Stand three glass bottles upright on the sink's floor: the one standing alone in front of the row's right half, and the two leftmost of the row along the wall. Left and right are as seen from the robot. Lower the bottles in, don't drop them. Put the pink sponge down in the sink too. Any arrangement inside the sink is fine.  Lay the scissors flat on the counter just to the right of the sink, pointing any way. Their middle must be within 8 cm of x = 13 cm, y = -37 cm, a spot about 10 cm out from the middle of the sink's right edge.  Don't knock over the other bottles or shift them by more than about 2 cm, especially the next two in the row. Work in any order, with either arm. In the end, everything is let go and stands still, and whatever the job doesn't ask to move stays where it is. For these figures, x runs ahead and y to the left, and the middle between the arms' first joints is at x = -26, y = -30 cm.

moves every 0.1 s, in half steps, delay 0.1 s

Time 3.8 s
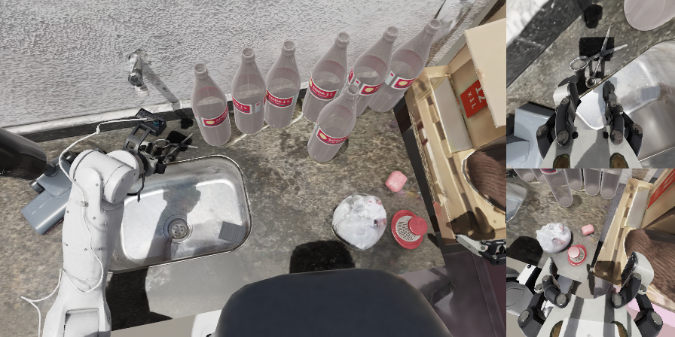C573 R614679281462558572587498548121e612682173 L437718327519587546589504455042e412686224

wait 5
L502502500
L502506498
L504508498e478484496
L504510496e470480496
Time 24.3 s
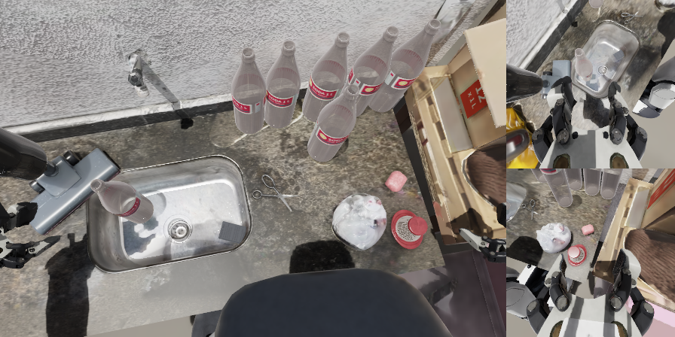C573 R614679281462558572587498548086e612682173 L401667275556565551569499427062e388656172

R502504498
hold
hold
hold
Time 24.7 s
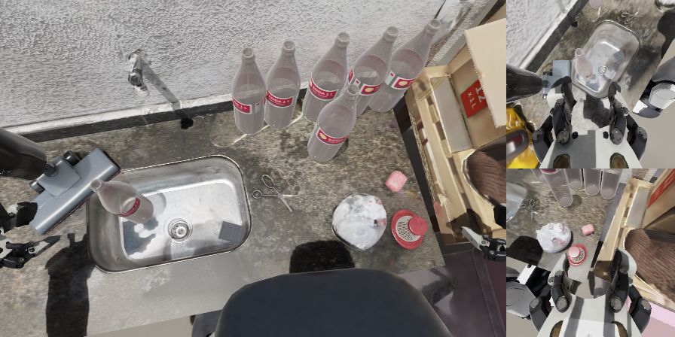C573 R614679281462558572587498548079e613680172 L401667275556565551569499427062e388656172

hold
hold
hold
hold
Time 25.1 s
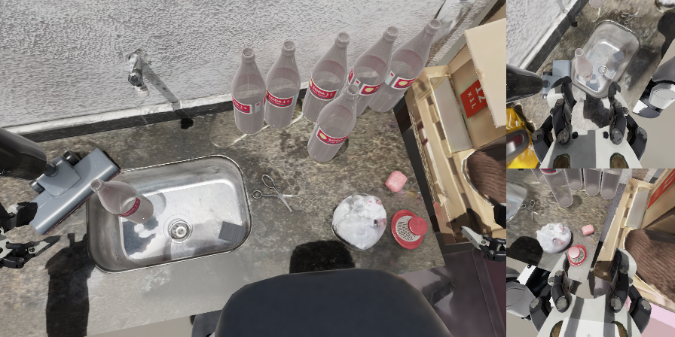C573 R614679281462558572587498548079e614680172 L401667275556565551569499427062e388656172

hold
R496502506e504500504
R487510521500492502500e515502519
R471520540498484504500e529504540
R460530559496480504500e540506559
R447538569494474502500e547502573
